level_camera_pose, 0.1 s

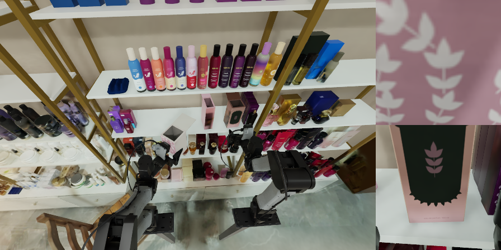R 288 687 559, -14 10 98, 99 1 14, 98. L -80 634 417, 59 2 81, 81 -2 -59, 83. Camera 735, -1 75 66, 100 2 0
R572672390486510598599501514098 L480658354559502581581498441083

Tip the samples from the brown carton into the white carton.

R572669390485507599599500515098 L480658354559502581581498441069
